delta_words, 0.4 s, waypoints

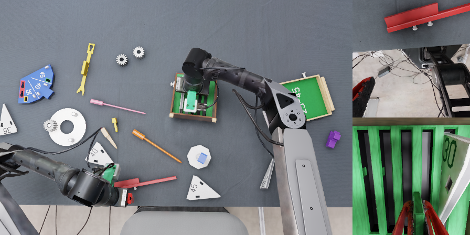R 43 945 194, -2 98 -18, -99 0 12, 7. L -194 838 -150, 7 97 -25, 99 -9 -6, 98. Camera 995, -1 99 11, 100 1 0

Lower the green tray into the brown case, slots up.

R left 1 down 4 tipaway 0 close 7
